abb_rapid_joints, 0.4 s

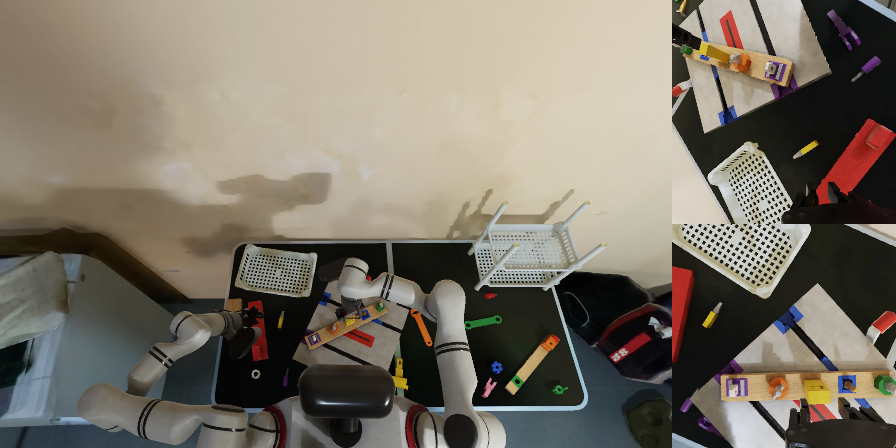R joints 90 95 -132 -67 -95 -91 225, 324 -22 177, 0 0 -100, 44 -90 0, 38. L joints -11 -57 109 111 100 58 -77, 321 268 151, 32 -30 -90, -64 63 -44, 18. Camera -12 21 1329, 50 0 -87, 0 -100 0
T_ROB_R: MoveAbsJ [89.6,95.2,-132.4,-67.3,-95.0,-91.4,225.2], vmax, fine, tool0;
T_ROB_R: g_MoveTo 38.2;
T_ROB_L: MoveAbsJ [-10.7,-57.4,109.4,111.4,99.9,58.1,-76.6], vmax, fine, tool0;
T_ROB_L: g_MoveTo 18.0;

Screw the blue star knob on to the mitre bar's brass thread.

T_ROB_R: MoveAbsJ [88.9,90.0,-130.6,-72.9,-92.4,-94.6,219.2], vmax, fine, tool0;
T_ROB_R: g_MoveTo 39.2;
T_ROB_L: g_MoveTo 17.6;
